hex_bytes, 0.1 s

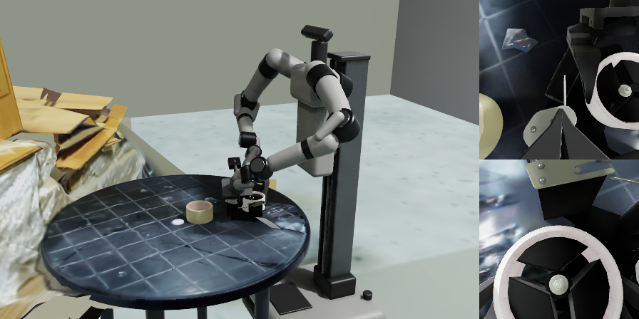R 50 793 1729, 14 74 -66, -98 0 -21, 83. L -19 751 1680, -12 70 71, 99 0 16, 0. Camera 827, 0 34 94, 100 0 0

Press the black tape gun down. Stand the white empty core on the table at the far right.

8287F87BD8077F880543980C7F87FE80D8027FBFFF
